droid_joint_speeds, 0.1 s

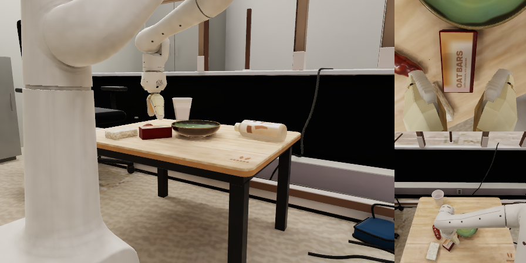R joints -9 43 73 103 -44 73 -66, 417 54 87, 0 -1 -100, -56 -83 1, 101. Camera -415 -649 225, 84 51 -18, 52 -85 0

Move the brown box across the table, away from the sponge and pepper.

[0.10, 0.23, -0.13, 0.02, -0.24, -0.12, 0.11, 0.31]
